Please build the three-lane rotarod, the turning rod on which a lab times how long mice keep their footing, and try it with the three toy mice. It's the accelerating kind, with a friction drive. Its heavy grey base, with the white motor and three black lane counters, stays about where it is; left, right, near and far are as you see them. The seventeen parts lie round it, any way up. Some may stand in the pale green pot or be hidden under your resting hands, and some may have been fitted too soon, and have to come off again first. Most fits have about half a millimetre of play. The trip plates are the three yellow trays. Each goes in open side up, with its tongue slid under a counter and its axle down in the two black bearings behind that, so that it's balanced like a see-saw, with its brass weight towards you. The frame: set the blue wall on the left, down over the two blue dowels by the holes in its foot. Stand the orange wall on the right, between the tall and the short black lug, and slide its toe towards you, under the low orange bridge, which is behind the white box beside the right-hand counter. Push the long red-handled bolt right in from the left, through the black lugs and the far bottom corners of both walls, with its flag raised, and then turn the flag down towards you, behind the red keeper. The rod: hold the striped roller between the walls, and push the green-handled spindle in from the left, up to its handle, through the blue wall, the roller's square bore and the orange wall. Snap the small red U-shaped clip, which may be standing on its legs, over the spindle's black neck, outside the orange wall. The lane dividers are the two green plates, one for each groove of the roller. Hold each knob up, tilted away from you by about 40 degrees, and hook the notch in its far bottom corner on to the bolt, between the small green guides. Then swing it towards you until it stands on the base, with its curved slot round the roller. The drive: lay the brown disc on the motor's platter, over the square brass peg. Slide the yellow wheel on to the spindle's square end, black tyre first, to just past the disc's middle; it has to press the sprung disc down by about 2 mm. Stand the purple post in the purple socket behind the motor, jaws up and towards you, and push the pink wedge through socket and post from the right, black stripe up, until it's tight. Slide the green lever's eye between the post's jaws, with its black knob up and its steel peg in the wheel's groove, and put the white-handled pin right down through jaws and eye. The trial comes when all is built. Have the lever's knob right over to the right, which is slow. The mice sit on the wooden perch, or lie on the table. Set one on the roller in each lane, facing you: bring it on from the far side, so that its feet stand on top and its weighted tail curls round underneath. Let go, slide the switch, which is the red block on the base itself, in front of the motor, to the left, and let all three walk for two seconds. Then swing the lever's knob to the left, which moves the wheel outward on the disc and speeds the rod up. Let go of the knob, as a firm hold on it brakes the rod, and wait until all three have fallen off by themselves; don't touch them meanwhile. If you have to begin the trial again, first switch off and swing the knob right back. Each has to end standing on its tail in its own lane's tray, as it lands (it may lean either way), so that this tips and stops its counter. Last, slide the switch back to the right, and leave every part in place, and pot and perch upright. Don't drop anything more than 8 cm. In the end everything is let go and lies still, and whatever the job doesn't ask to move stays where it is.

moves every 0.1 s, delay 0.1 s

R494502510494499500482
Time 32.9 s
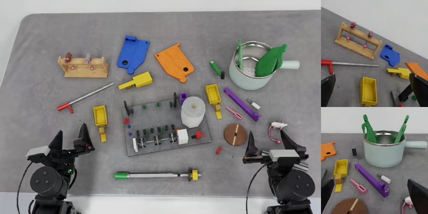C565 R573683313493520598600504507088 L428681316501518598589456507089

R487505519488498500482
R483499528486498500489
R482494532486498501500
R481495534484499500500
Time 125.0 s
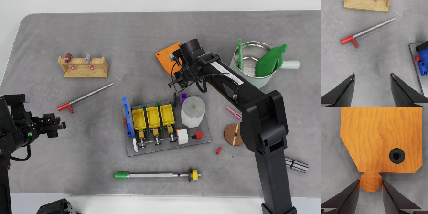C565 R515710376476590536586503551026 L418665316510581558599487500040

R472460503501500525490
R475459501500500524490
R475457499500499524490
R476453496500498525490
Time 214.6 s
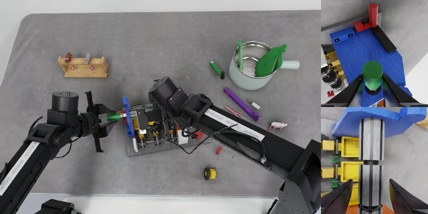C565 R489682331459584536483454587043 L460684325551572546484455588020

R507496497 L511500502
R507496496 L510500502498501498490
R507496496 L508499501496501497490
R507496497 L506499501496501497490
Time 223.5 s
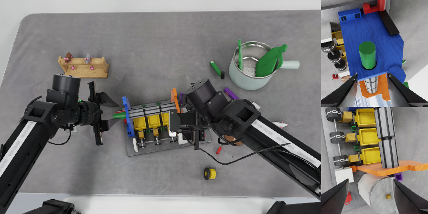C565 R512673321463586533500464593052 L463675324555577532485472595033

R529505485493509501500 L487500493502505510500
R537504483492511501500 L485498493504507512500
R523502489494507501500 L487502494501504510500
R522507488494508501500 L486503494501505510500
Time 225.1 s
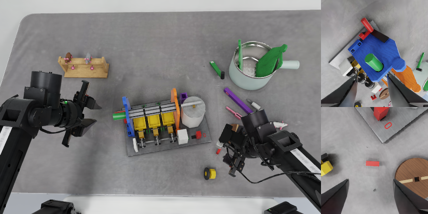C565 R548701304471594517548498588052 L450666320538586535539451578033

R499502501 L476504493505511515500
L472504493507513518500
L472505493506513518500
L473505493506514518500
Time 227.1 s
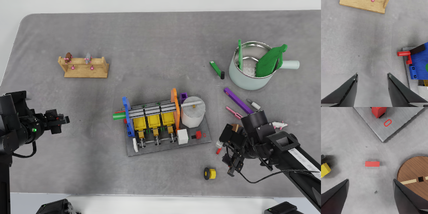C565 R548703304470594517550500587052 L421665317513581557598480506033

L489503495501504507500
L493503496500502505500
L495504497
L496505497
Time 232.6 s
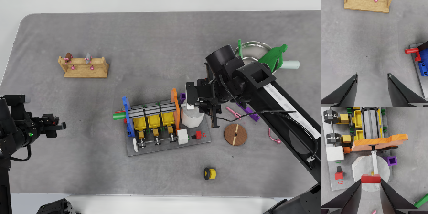C565 R521669332464591519493477597021 L418665316510581558599488501033

R481507501501492502490
R483504502502493502490
R484502501501494502490
R486502501501495502490
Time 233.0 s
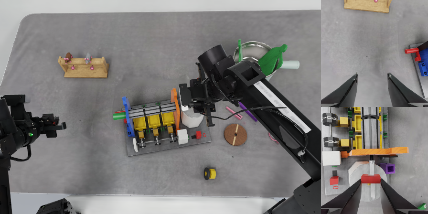C565 R517671333464591518486476596021 L418665316510581558599488501033

R489500500501497502490
R490501500501498502490
R491504499
R491507499
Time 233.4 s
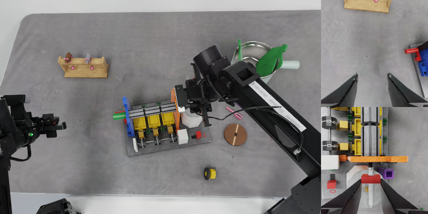C565 R515672334463591518484474595021 L418665316510581558599488501033

R492506499
R494503499
R495500499
R495500499
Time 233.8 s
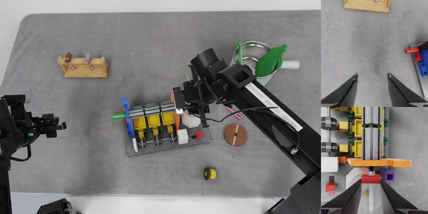C565 R513674334463591518483474595021 L418665316510581558599488501033

R496500499
R496500499
R496500499
R497500499
R498500499
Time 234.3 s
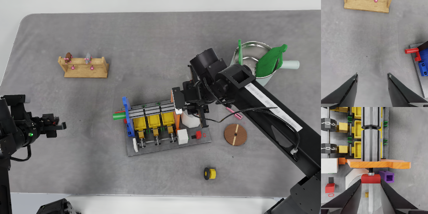C565 R513674333462591518483474595021 L418665316510581558599488501033

hold
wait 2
R499502501
R499503501
R498504501
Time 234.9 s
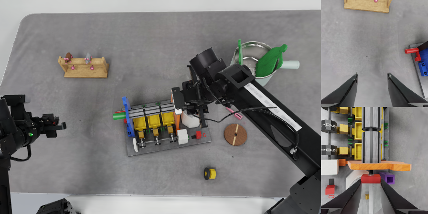C565 R512674333462591518483474595021 L418665316510581558599488501033

R498504501499499501490
R498504501
R499504500
R499504500
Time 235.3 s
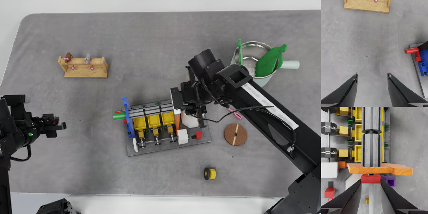C565 R511675334461590517482475595021 L418665316510581558599488501033

R499504500
R499504501
R499504501
R499504501
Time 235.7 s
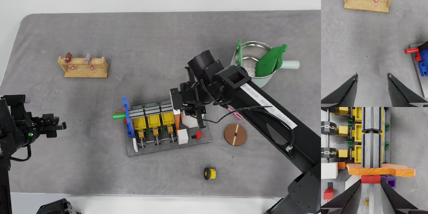C565 R511677334461590517482475595021 L418665316510581558599488501033

R499504501
R500505501
R500505501
R500504501
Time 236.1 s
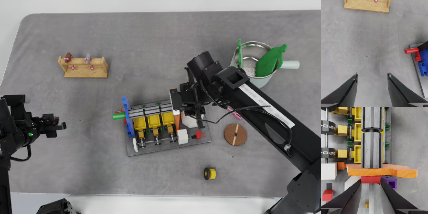C565 R511678334461590517482475595021 L418665316510581558599488501033

R499504501
R499504501
R499505502
R500505502
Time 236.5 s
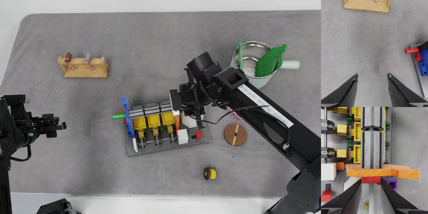C565 R511679334461590517483475595021 L418665316510581558599488501033

R500505501
R500506501
R500507501
R499507500
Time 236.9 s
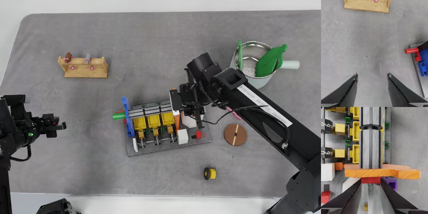C565 R511681335461590517483474595021 L418665316510581558599488501033

R499505500
R500504500
R500504501
R500504501
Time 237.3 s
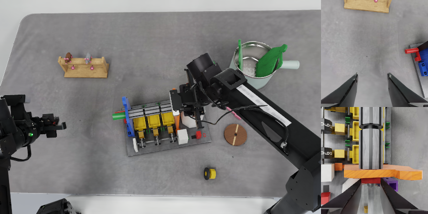C565 R511681335460590517483475595021 L418665316510581558599488501033

R501504501
R501504500
R500504500
R500504501
R501504501
R501502500
R500500500
R501501500500500500516
R501501500500500500516
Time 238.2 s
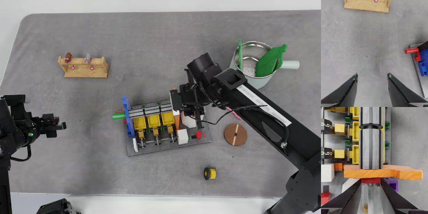C565 R511681335460590517483475595022 L418665316510581558599488501033

R501501500500500500514
hold
hold
hold
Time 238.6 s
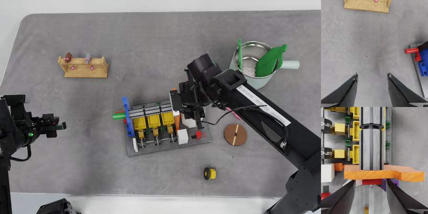C565 R511682335460590517483475595036 L418665316510581558599488501033

hold
R503492498
R506486497
R508480496
R509479497
R513479499504506503500
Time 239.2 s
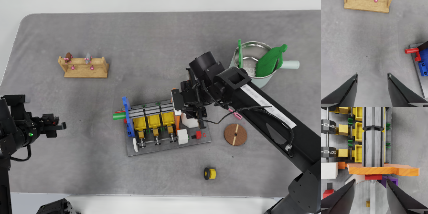C565 R512677334460590516483475595036 L418665316510581558599488501033

R516477501507513506500
R519479509509517508500
R522483518510519509500
R523489522510520509500
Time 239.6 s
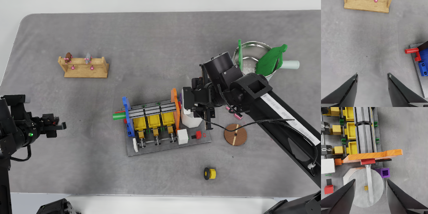C565 R518670334456585529497467594036 L418665316510581558599488501033

R522491524510520509500
R521493526511519509500
R521494527511519509500
R520495527511520510500
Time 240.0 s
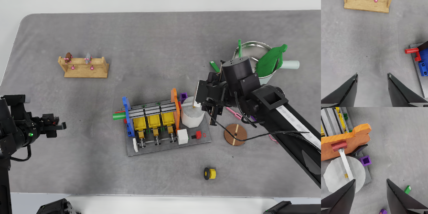C565 R526669341456576548522458588036 L418665316510581558599488501033

R520495527511520510500
R520496528511520510500
R520496528512520510500
R520496528512520510500
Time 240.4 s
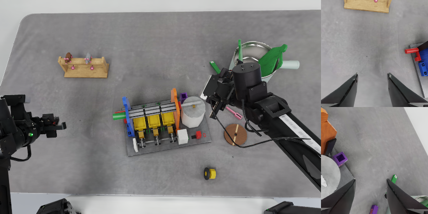C565 R533671349461565565546452575036 L418665316510581558599488501033

R520496528512520510500
R520496528512520510500
R521498527512520510500
R521498527512520510500
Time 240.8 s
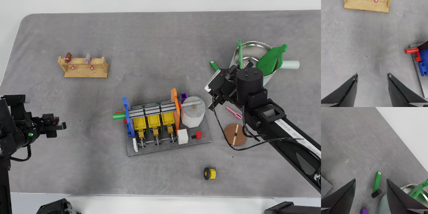C565 R539672357471553580566451557036 L418665316510581558599488501033

R522497527512520510500
R522497527512520510500
R522497526512521511500
R523497525512521511500
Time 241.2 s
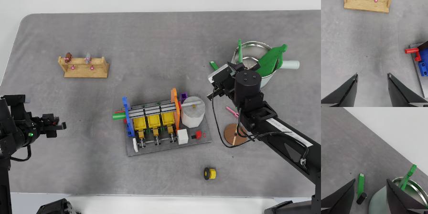C565 R546675366485540590581453535036 L418665316510581558599488501033

R523497525512520510500
R517495516509514507500
R515494514508513506500
R516493515509513507500
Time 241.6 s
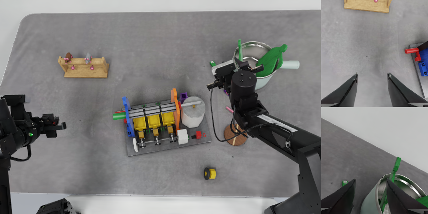C565 R552676372499530595590458514036 L418665316510581558599488501033

R517496515508513507500
R513495510506510505500
R511493508505509504500
R510494508505508504500
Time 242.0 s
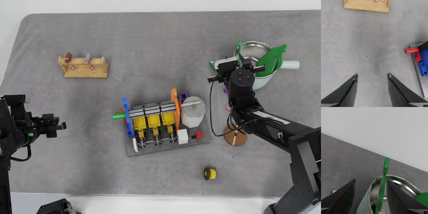C565 R555677376508524597593463501036 L418665316510581558599488501033

R510496508505508504500
R511496507505508503500
R511495507505508503500
R511495507505508503500
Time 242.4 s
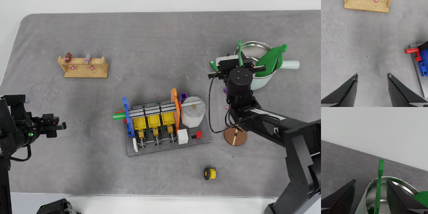C565 R557677379514521597594466494036 L418665316510581558599488501033

R510496506504507503500
R508496503503505502500
R506496502502504502500
R505496501502503501500
